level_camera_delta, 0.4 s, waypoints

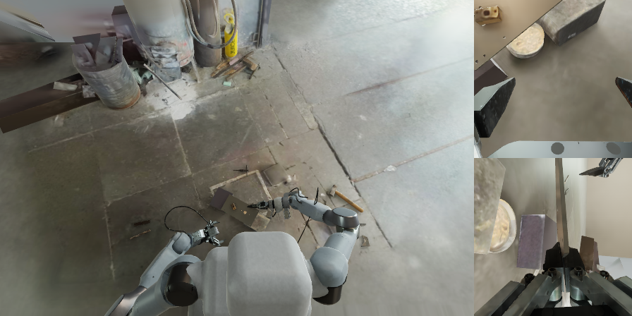R 79 1363 282, -95 30 -4, -30 -95 -1, 2. L -77 1363 142, 65 71 27, 39 -1 -92, 101. Camera 1499, 0 91 41, 100 0 0

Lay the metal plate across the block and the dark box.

R479520518500500499498 L500500500500500500501
